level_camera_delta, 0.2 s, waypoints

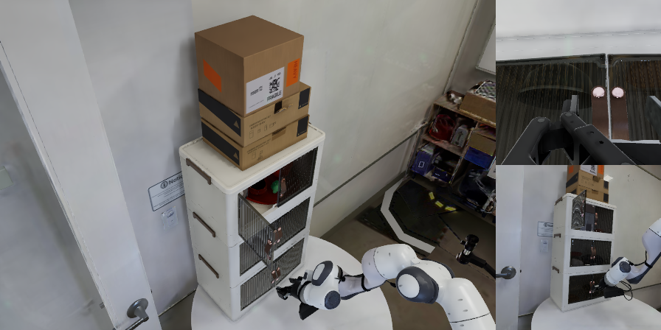R 163 1518 980, -43 65 63, -82 1 -58, 68. Camera 1664, 0 64 77, 100 0 0

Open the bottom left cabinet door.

R475494511492499495500
